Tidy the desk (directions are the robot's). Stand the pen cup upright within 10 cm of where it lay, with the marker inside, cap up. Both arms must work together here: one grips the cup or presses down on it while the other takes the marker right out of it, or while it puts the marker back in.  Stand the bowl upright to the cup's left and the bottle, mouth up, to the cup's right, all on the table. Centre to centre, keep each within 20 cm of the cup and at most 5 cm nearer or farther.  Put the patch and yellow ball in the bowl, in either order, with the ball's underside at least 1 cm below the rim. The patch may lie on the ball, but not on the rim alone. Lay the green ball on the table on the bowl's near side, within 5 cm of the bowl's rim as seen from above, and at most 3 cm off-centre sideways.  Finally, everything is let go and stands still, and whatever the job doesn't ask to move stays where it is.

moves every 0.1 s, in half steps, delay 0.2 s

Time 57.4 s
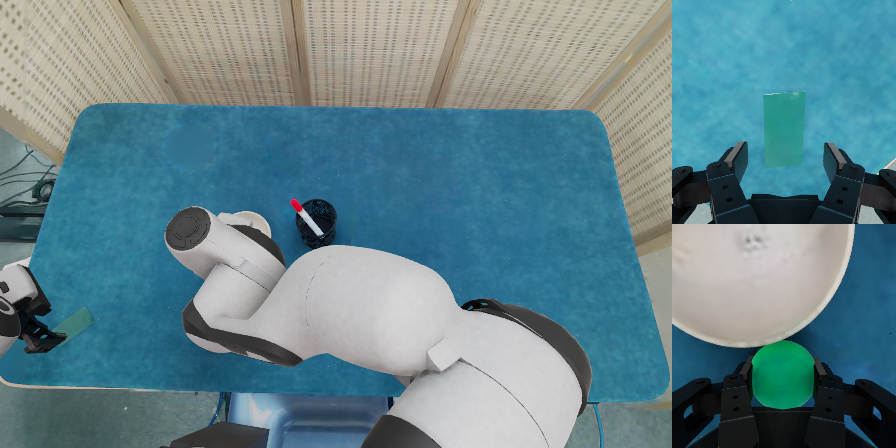C569 R447713296500600500596500473049e529586240 L354704271500600500565500424062e419558225

R500500500500502500509
hold
hold
hold
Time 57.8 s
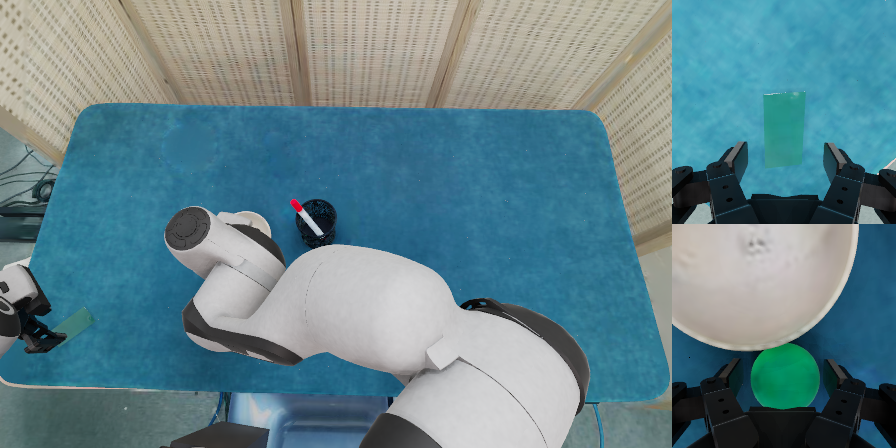C569 R447713296500600500596500472066e529586240 L354704271500600500565500424062e419558225

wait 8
R502476499
R502454499
R516424487506500499494
R536400474513500495494
R563410452519502492500
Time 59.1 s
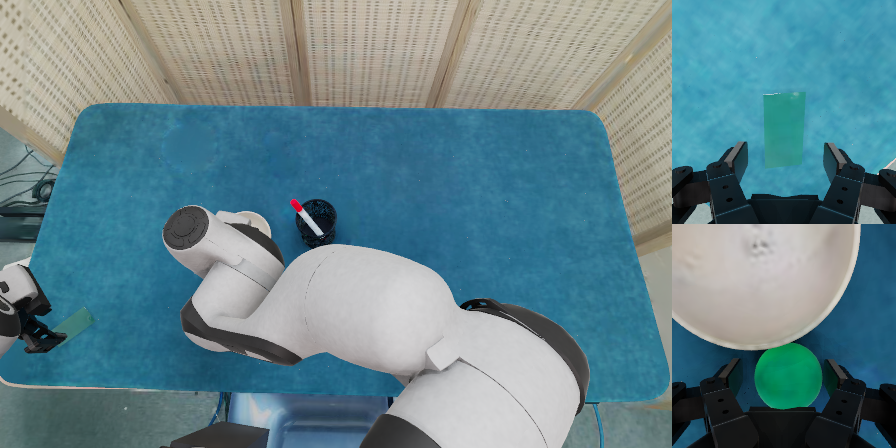C569 R445711297499600501596501472064e529584238 L354704271500600500565500424062e419558225

R590432431522502490500
R604454419524500489500
R614472416525500491500
R617480418525502491500
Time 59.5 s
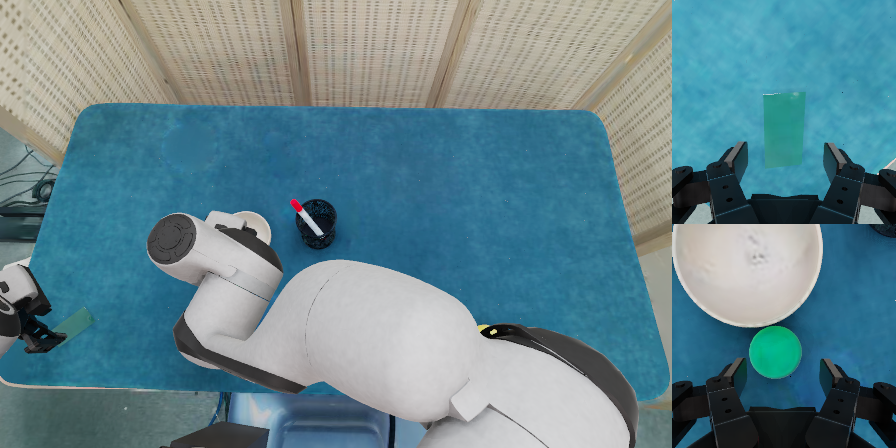C569 R450700292502599510596501472060e531575231 L354704271500600500565500424062e419558225

R616482421526502493500
R615482422526502493500
R608482423526502493500
R600480428524502494500
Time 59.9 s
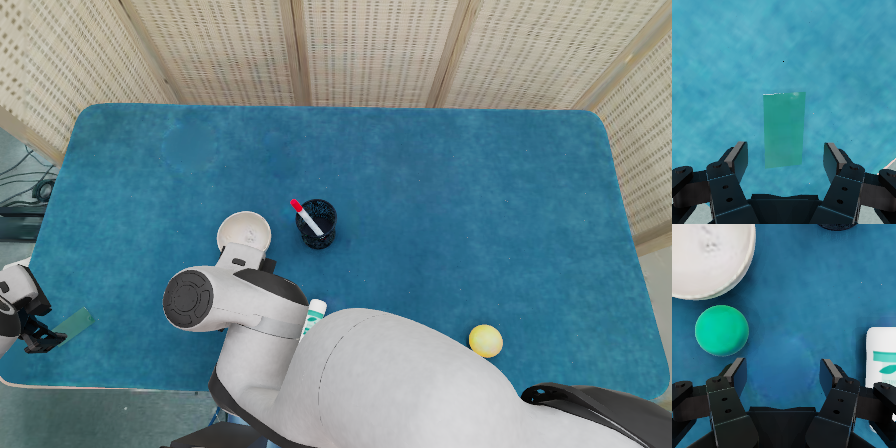C569 R463700282507598521596500472060e534566220 L354704271500600500565500424062e419558225

R581480440519500497500
R570482448517500498500
R560484456517500498500
R554488462515502499500
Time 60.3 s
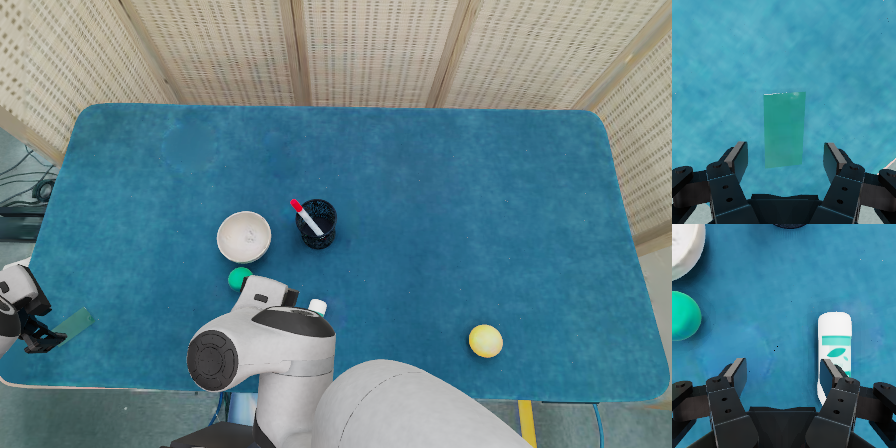C569 R473699274510595530596499472060e537561211 L354704271500600500565500424062e419558225

R547490465512502498500
R540490469511502499500
R536490474509500500500
R532490476509500500500
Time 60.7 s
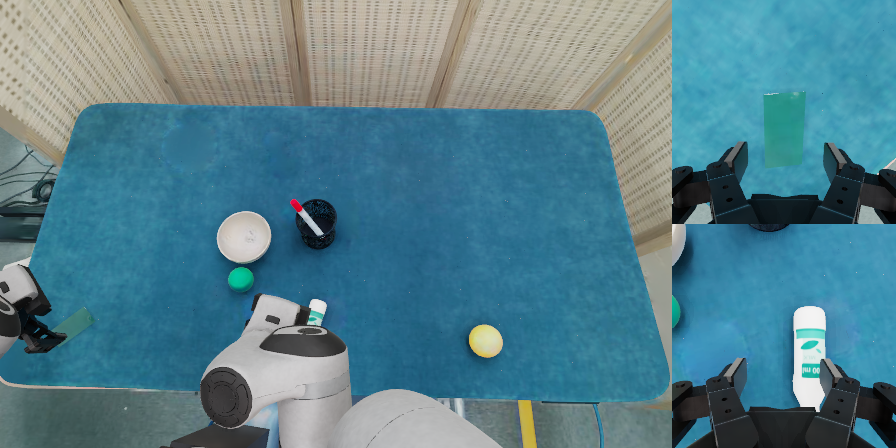C569 R478699271512593536596499472060e538558206 L354704271500600500565500424062e419558225

R533490477507500501500
R533492477507500501500
R530490479507500501500
R524490482
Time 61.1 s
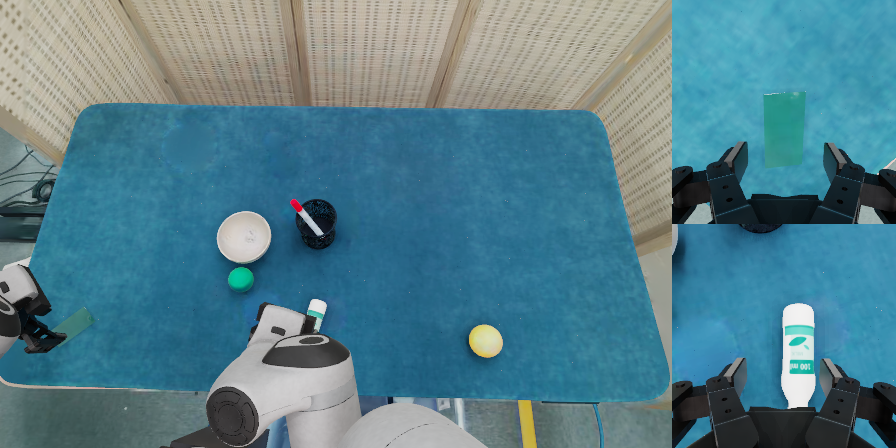C569 R481699269512591539596499472060e538558204 L354704271500600500565500424062e419558225

R519490485
R516490487
R517490489
R517490489
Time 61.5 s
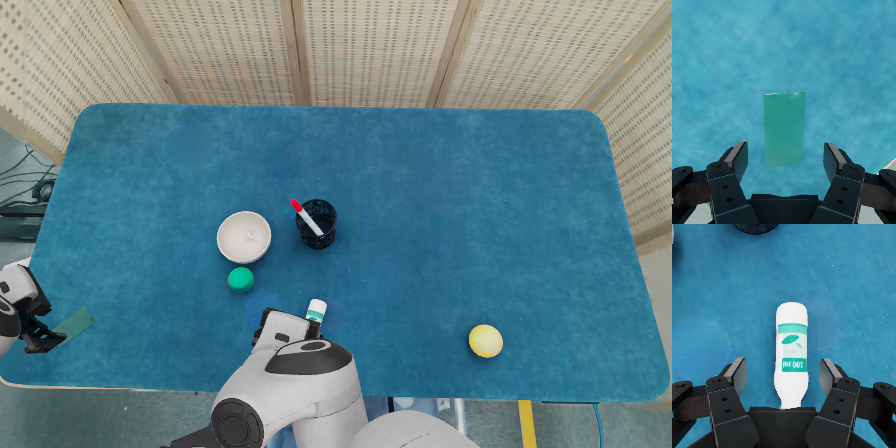C569 R482699268512591540596499472060e539557202 L354704271500600500565500424062e419558225

R515490490
R510492493
R504494495
hold
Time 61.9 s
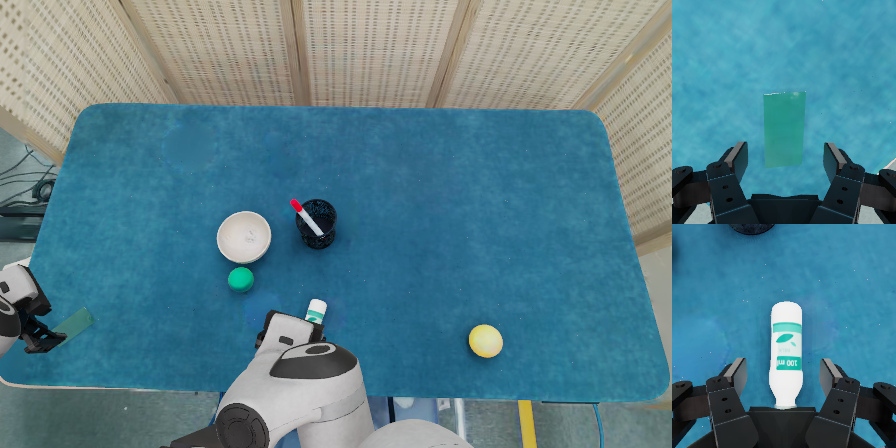C569 R484698267512590541596500472060e539556201 L354704271500600500565500424062e419558225

hold
R498504501
R498504501
R498504501
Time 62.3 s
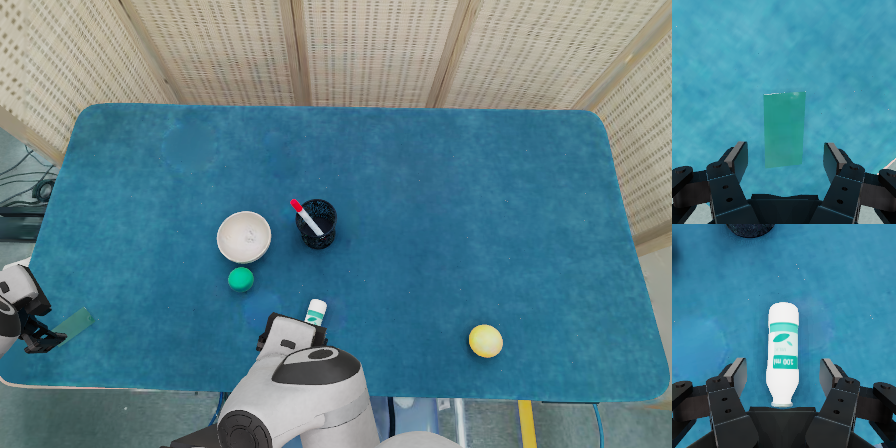C569 R484698266512590542596500472060e539556200 L354704271500600500565500424062e419558225

R496504502
R496504502
R496504502
R496504502
R496504502
R499524507
R501544515497502499500
R502566521
R502582529
R497580529
R494572526
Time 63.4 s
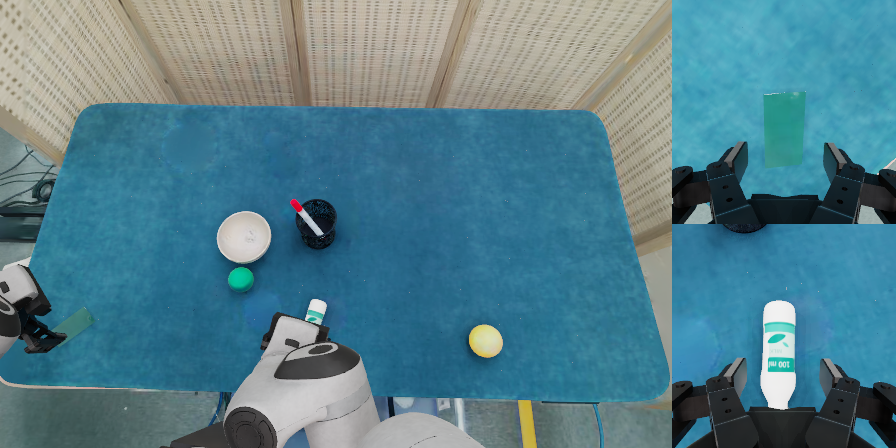C569 R486704268513590541596500471060e538558205 L354704271500600500565500424062e419558225

R489554522
R486536521
R486520517
R488510516
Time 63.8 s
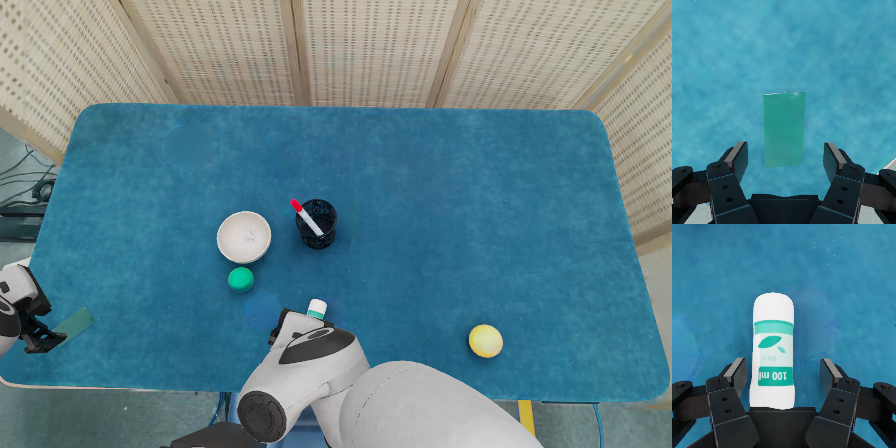C569 R487713269513591539596499471060e536562214 L354704271500600500565500424062e419558225

R489504513
R491502512
R492500511
R494500510
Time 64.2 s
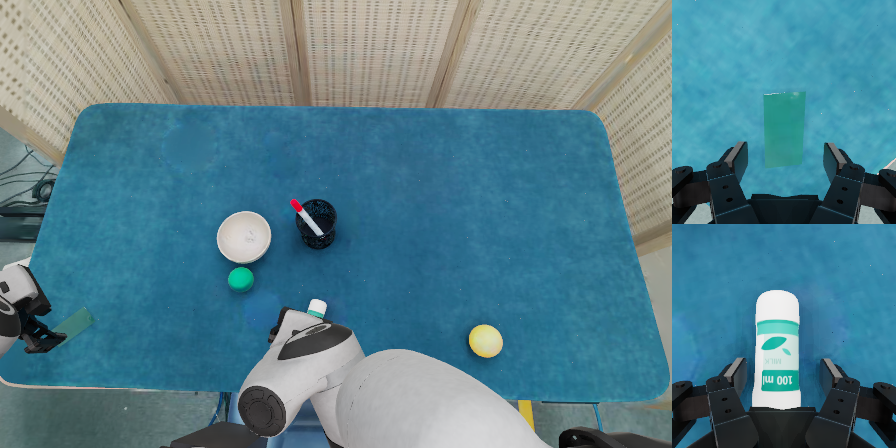C569 R486714270512591539596499471060e535564216 L354704271500600500565500424062e419558225

R495502507503500501460
R497502506502500499460
R499502503502500499460
R501500502500500500460
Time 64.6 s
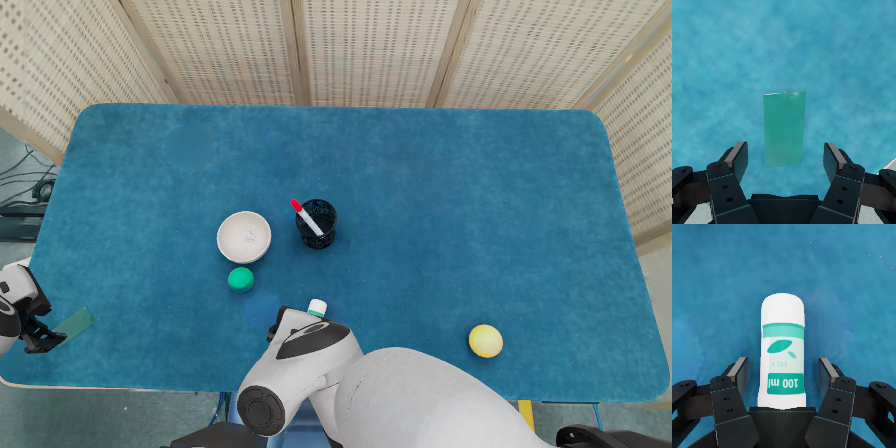C569 R485714271512591540596500471047e535564217 L354704271500600500565500424062e419558225

R503500501502500499462
R503500501499500498466
R503500501499500498466
R503500501499500498466
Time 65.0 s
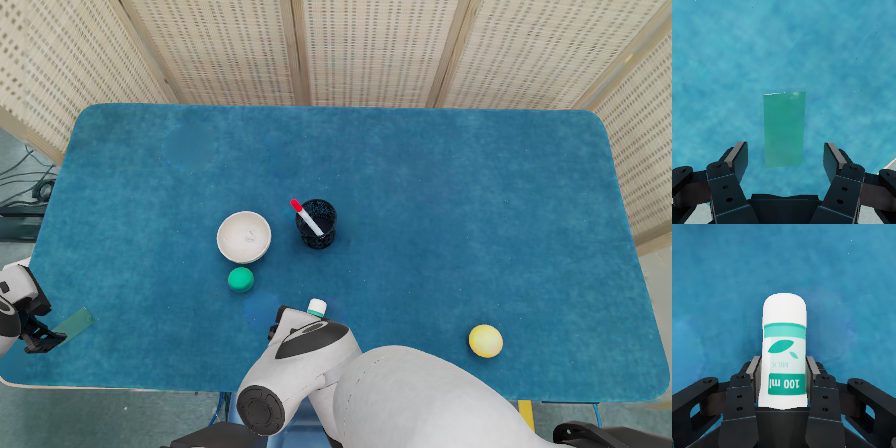C569 R485714271512591540596501471034e535564217 L354704271500600500565500424062e419558225

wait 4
R502480499
R502460499
R502416499
R502372499
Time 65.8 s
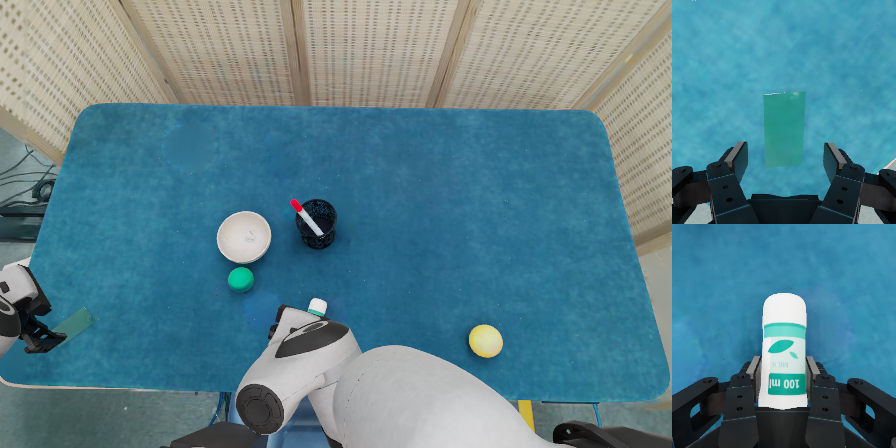C569 R485714271513591539596499471034e535563215 L354704271500600500565500424062e419558225

R503382496505498502490
R514408492507498501490
R524446485507498501490
R525474484
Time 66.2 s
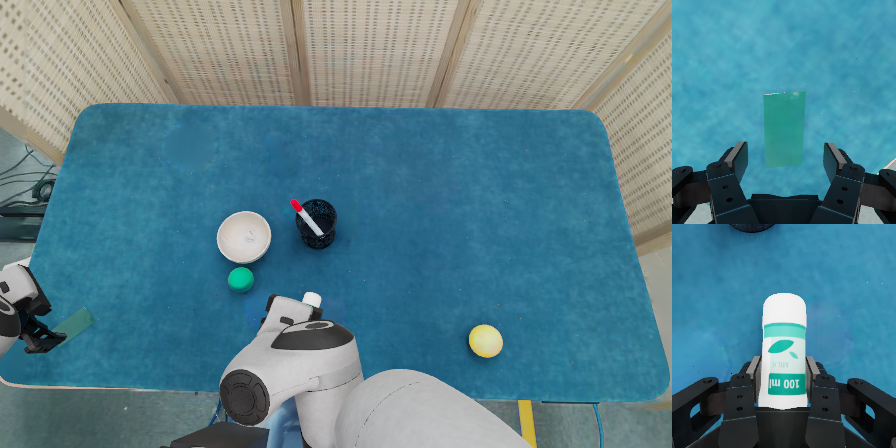C569 R482701273512591539596500471034e537560209 L354704271500600500565500424062e419558225

R522486486
R517486489
R510486493
R504486495
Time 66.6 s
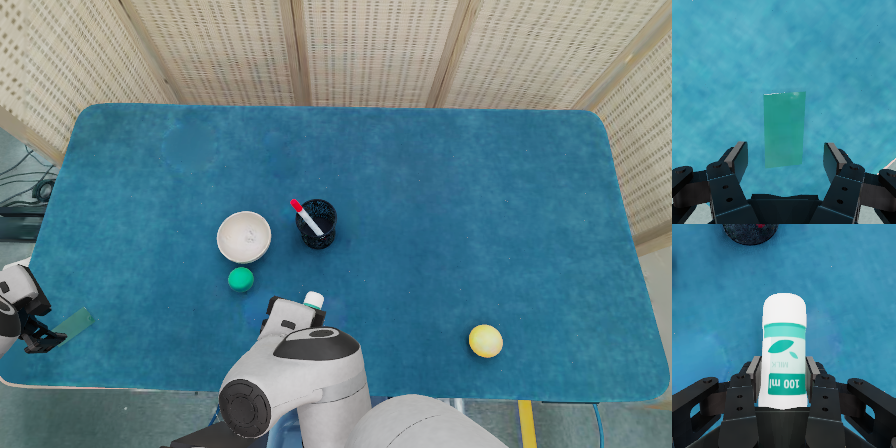C569 R485700272513591539596499471034e539557204 L354704271500600500565500424062e419558225

R498488496
R496494497
hold
hold
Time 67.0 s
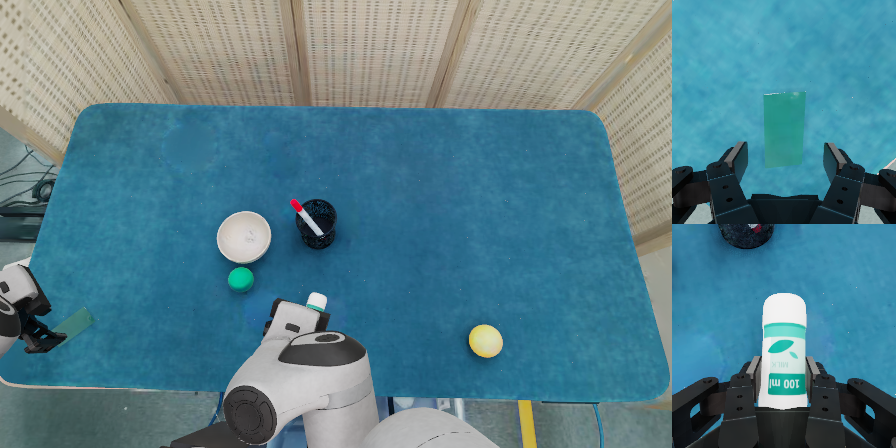C569 R486697271512591541596500471034e540556202 L354704271500600500565500424062e419558225

R498504501
R498504501
R498504501
R498504501
R498504501
R498504501
R498504501
R502486508489506508490
R507466512477512517490
R518452529470516525490
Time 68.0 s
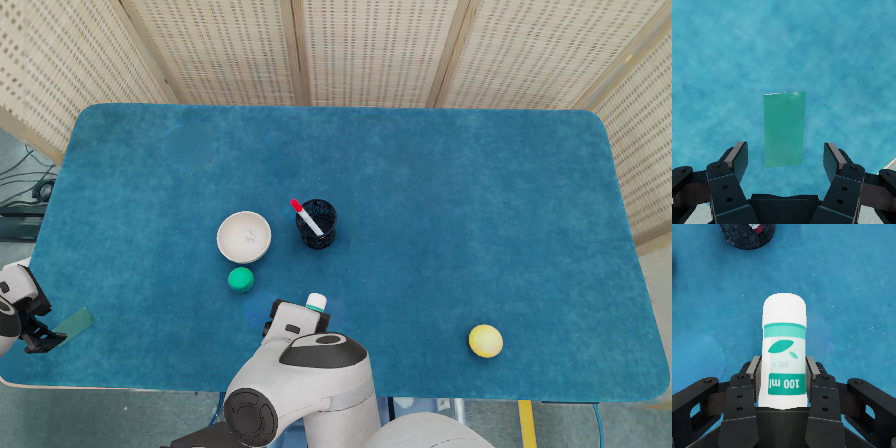C569 R485697271511591539595501470034e541556201 L354704271500600500565500424062e419558225

R529442541471516527490
R530450534481510519490
R535456536479510520490
R536462537474514523490
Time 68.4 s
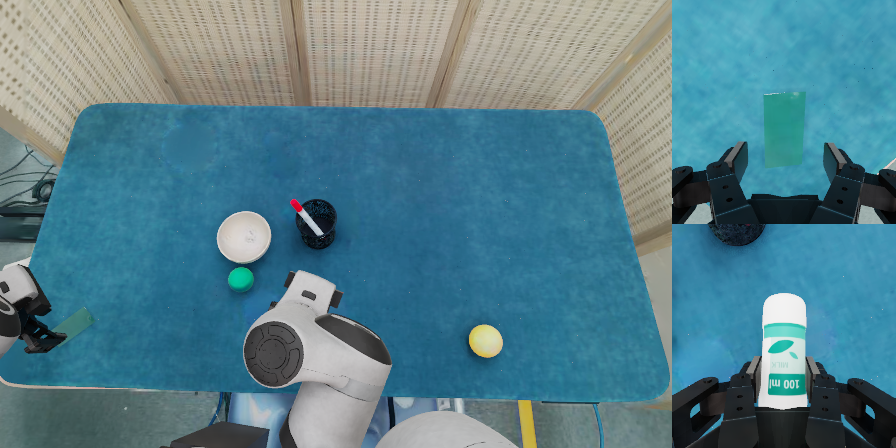C569 R488692277502598522592507461034e543555199 L354704271500600500565500424062e419558225

R544468547467516527490
R547468561465516528490
R544470569462516530490
R538476575460516531490
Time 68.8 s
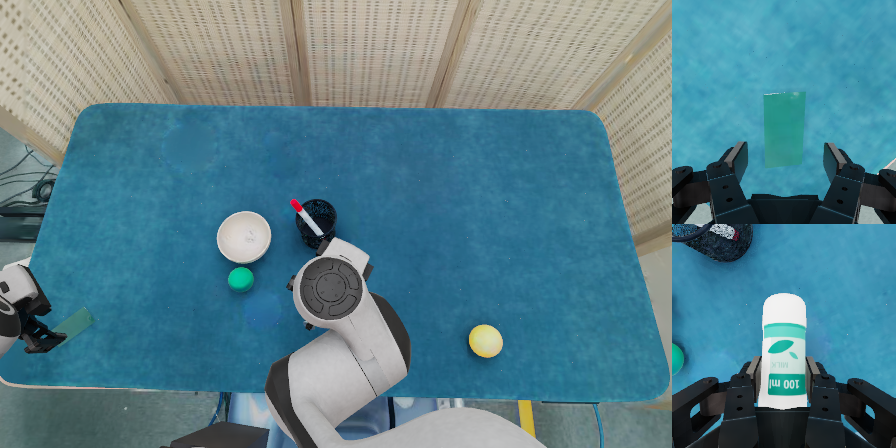C569 R494687283489599509586514451034e545555198 L354704271500600500565500424062e419558225

R533486578458516532490
R529496580456516533490
R529504582455516534490
R530508584456516535490
